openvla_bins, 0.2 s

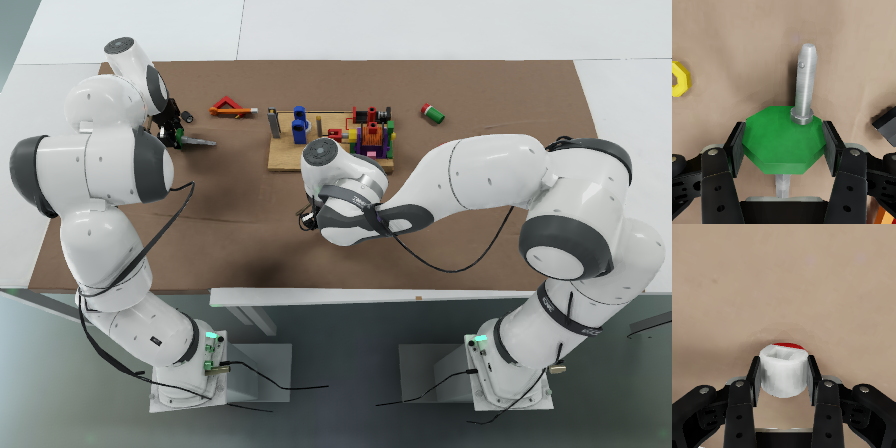R -19 2 1111, 2 41 91, 92 -36 15, 40. L -471 -258 1244, 5 42 91, -1 -91 42, 61. Camera 1049, -2 -42 -91

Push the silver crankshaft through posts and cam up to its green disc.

124 106 121 127 126 138 1 128 128 128 128 128 128 59
